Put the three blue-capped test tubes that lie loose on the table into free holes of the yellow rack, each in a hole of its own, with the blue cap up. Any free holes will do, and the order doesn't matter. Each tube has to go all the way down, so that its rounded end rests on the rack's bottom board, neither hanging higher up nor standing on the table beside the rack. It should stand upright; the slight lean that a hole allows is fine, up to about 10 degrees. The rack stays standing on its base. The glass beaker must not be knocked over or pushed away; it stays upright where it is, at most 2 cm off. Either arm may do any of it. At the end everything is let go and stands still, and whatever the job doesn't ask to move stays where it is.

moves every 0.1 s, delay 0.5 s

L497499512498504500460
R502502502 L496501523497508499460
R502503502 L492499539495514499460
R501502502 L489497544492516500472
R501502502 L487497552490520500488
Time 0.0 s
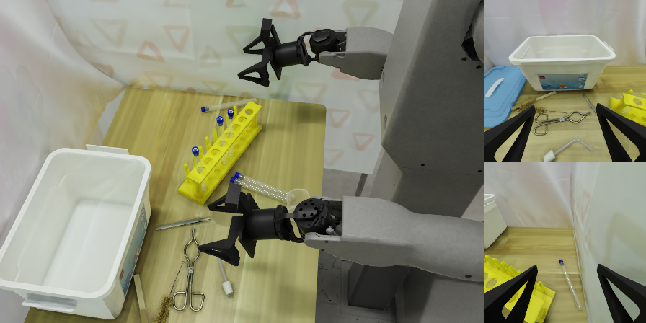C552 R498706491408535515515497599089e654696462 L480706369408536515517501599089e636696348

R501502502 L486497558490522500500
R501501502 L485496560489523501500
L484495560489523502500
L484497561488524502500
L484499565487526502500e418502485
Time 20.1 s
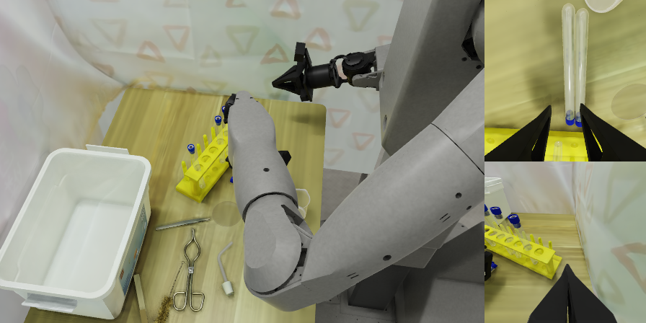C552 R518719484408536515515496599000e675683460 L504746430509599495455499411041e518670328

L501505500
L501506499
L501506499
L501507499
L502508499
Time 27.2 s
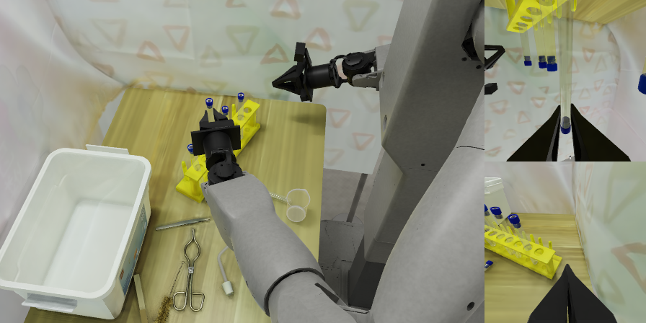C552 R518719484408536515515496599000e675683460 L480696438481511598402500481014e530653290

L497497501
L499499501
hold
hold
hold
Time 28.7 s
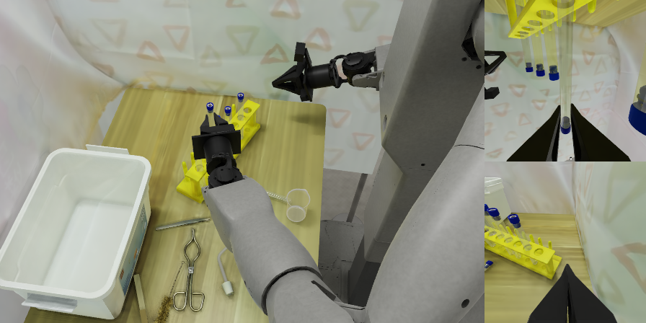C552 R518719484408536515515496599000e675683460 L480700438481510598402499481014e530654292

L500516500
L501509500
L502504500
L503502500
L503502500
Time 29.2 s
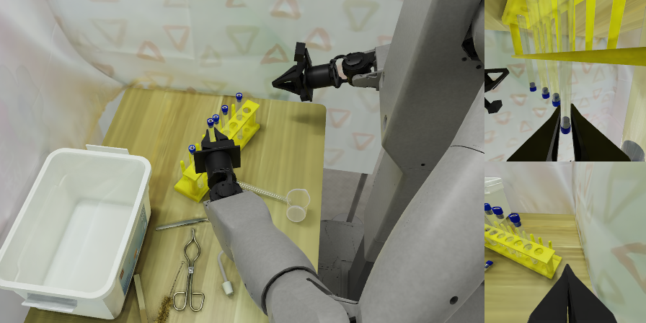C552 R518719484408536515515496599000e675683460 L480714438480511597402499480014e530659295

L503502499
L503502500
L502502500
L502501500
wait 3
L500503500
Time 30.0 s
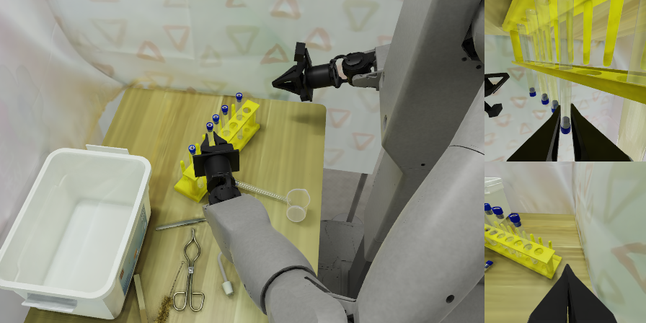C552 R518719484408536515515496599000e675683460 L480716438481511598402499481014e530660297

L500505501
L500504501500500500514
L500502501500500500510
L500500500500500500508
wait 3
L502495489
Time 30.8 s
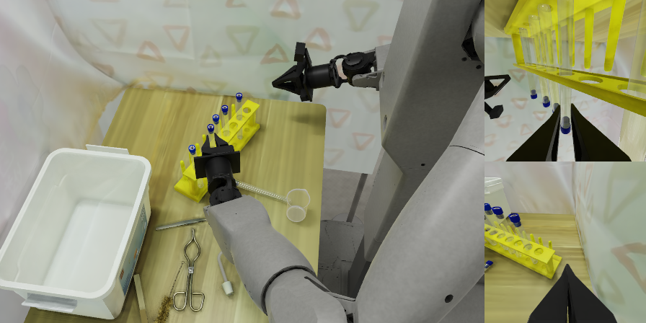C552 R518719484408536515515496599000e675683460 L480717438481511598402499481022e530661297

L504490478
L513497478494495494500
L517507481488489488500
L524511493484487484500
L528512500482486482500
L523509504482486480509e506506500
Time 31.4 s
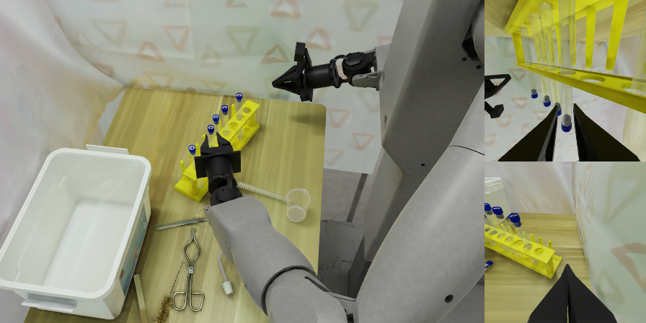C552 R518719484408536515515496599000e675683460 L482715437482510598402500482023e531660295

L516508503482487480509e503510505
L509511500481487480505
L509516498480488480500
L508514499480488482500
L506511500480488483500
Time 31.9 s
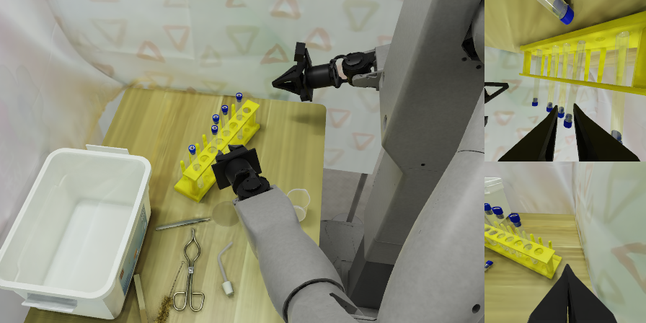C552 R518719484408536515515496599000e675683460 L491721431467545583411516456026e535657289

L510512502480489482500
L511513502479490482500
L509512503480491482500
L509510505481491481500
L505507505483492483500
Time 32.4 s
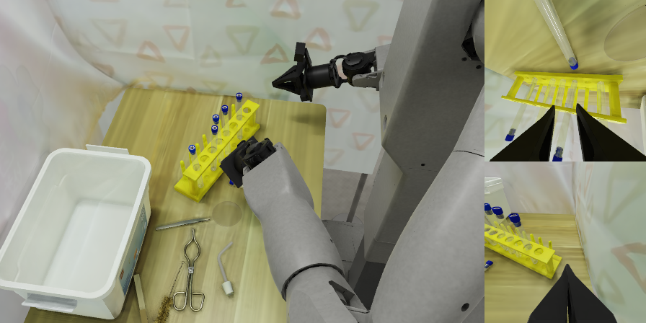C552 R518719484408536515515496599000e675683460 L493730427471582550434520428031e532662297

L502504504485494486500
L500503501487495490500
L498503499488495492500
L501509499493497495500e488494513
L501514500497499498500e492494506
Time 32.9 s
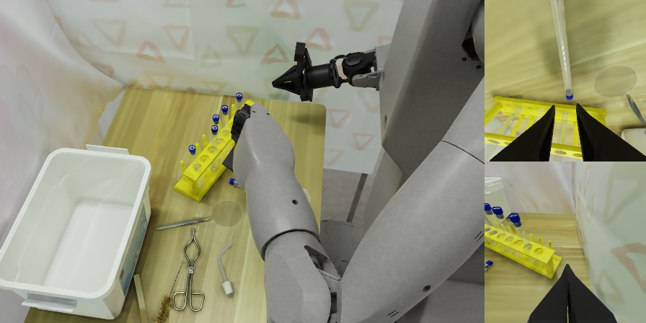C552 R518719484408536515515496599000e675683460 L499737425497599512454509412031e525668313

L498508498
L495501499
L498499500
hold
L499498500
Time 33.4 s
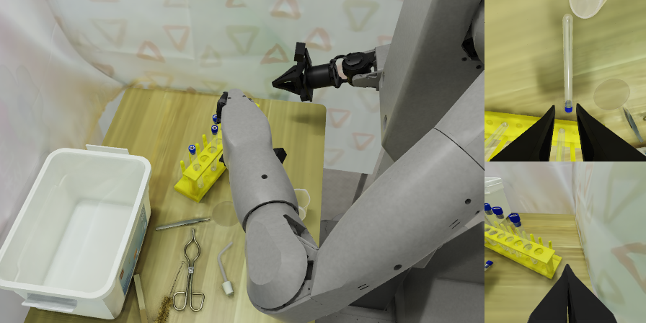C552 R518719484408536515515496599000e675683460 L501741426510599496460500409031e519668323

L499499500
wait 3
L499504499500499500500
L499510499500498500500
L500515499
L501517499
L505517499
L506514500
L506511500e499500502
L504508500e498498501
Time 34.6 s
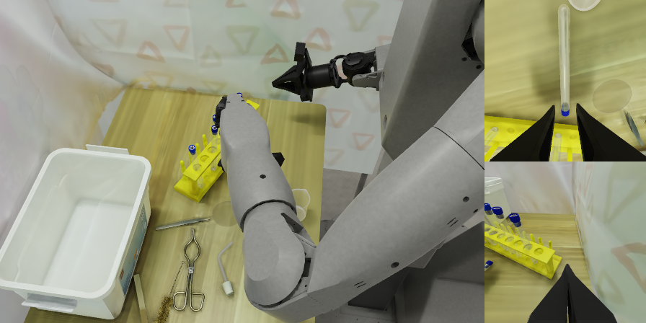C552 R518719484408536515515496599000e675683460 L498744424508600495462499408031e519668324

L502504500
L499499502
L499499502
hold
hold
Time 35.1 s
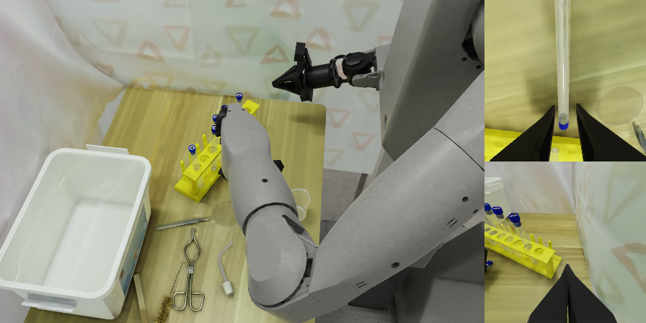C552 R518719484408536515515496599000e675683460 L500751423509599495462499408031e520669324

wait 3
L501500500500500499469
L501500500500500499469
L500500500500500500483
L500500500500500500487
L500500499500500500487
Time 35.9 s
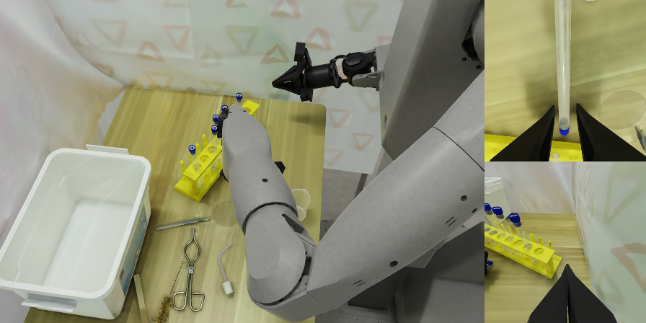C552 R518719484408536515515496599000e675683460 L500750424509599495462499408031e519669324

L500500500500500500487
L499489505
L499477511
L501468514507500508490
L504464516515501515490
L505464504520503520490
L501470485518502522490
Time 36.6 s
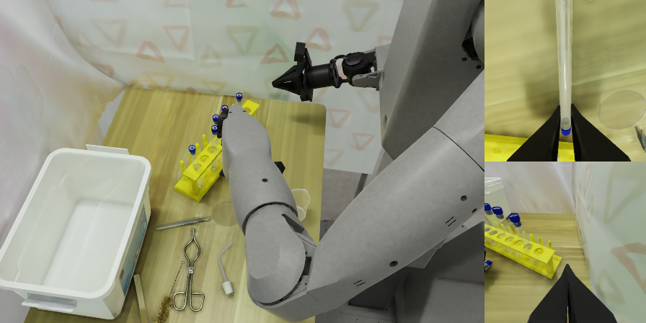C552 R518719484408536515515496599000e675683460 L500750424510599494462498407014e519669323

L500483482511500515490
L496478483511502514490
L496482494509503510490
L493469491512505516490
L483465486515505518490
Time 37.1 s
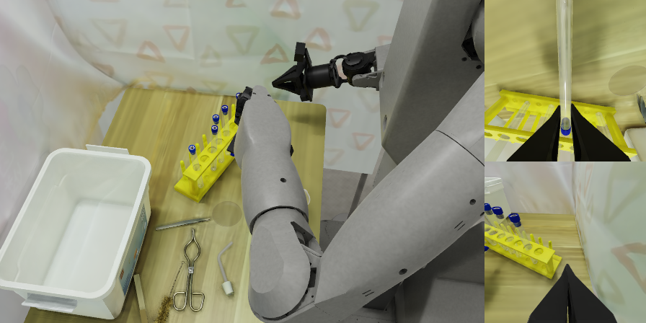C552 R518719484408536515515496599000e675683460 L499733432487598517458510410014e521666317

L482470484511504515490
L479473479510504514490
L484479488509504511490e515488477
L482469496512507515490e514488478
L476462501517509520490
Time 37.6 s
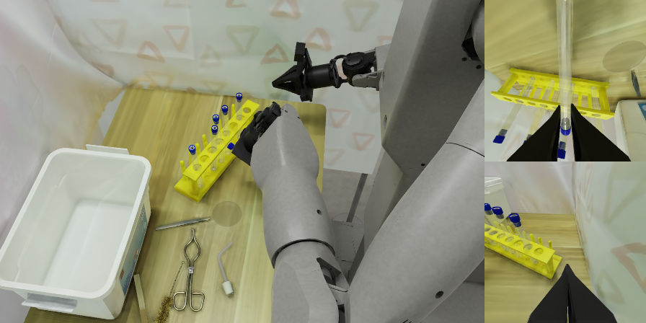C552 R518719484408536515515496599000e675683460 L496718428461581543447519417014e528660299

L477464505517511525490
L476470506515510525490
L479479508513509523490
L482484510511508521490
L488492510509508517490
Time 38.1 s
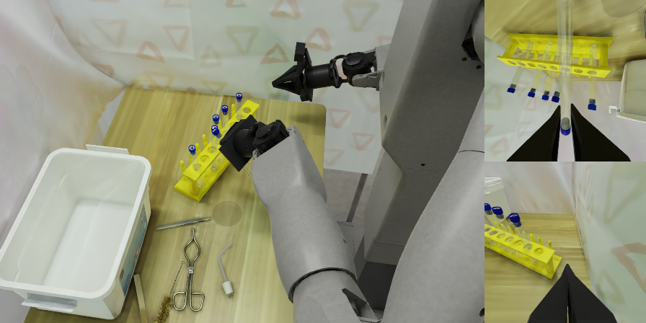C552 R518719484408536515515496599000e675683460 L486702426450557565432521430014e534653287

L492498511508508514490
L497508507505505508490
L500516504502503503490
L503512502
L502505501
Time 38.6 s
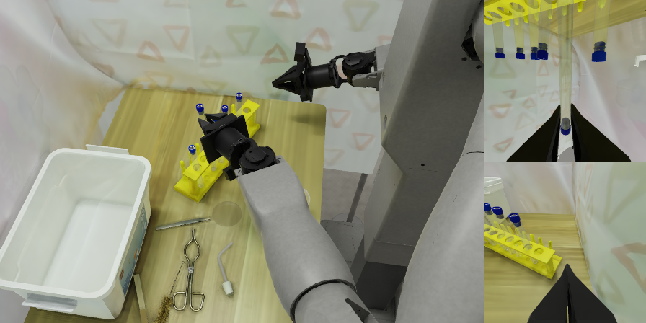C552 R518719484408536515515496599000e675683460 L476691429446521581417506444014e536651284

hold
hold
L501498501
L501498501
hold
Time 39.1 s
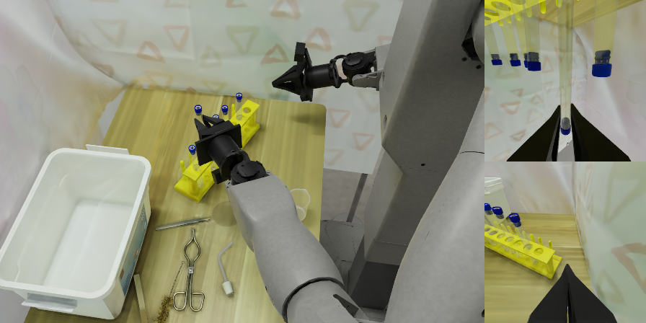C552 R518719484408536515515496599000e675683460 L474695431450511586414500450014e535654287

L501501500
L502503500
L502506500
L502507501
L501509501e495498503
L501509500e495497502
L500508500
L496503500
L497503499
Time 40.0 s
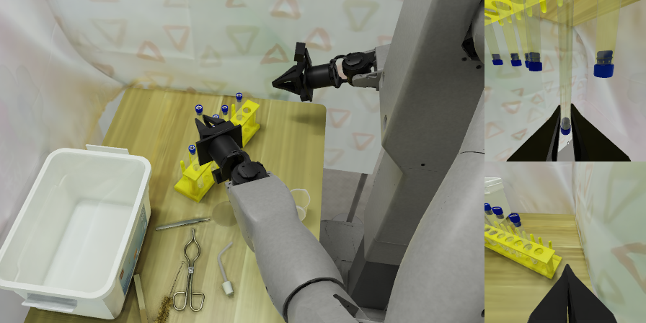C552 R518719484408536515515496599000e675683460 L475695431450510586413500450014e535654287

L499501500
hold
hold
L502510501500500501490
L504520502
